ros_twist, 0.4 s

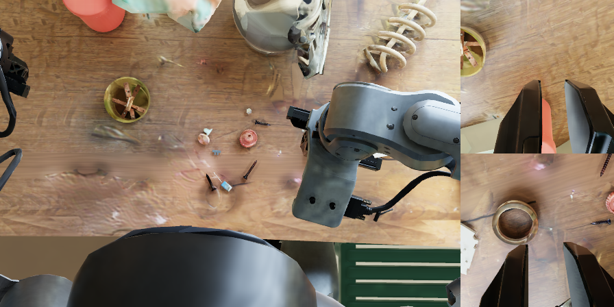R 175 -102 113, -11 3 -99, 25 97 0, 19. L 244 250 142, -1 0 -100, 31 95 0, 14. Camera 141 -4 705, 4 1 -100, 5 -100 -1

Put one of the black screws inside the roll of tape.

right_twist: {linear: {x: -0.018, y: 0.047, z: -0.028}, angular: {x: 0.00, y: -0.05, z: -0.08}}
right_gripper: {position: 0.018}
left_twist: {linear: {x: 0.000, y: 0.000, z: 0.000}, angular: {x: 0.00, y: 0.00, z: 0.00}}
left_gripper: {position: 0.014}
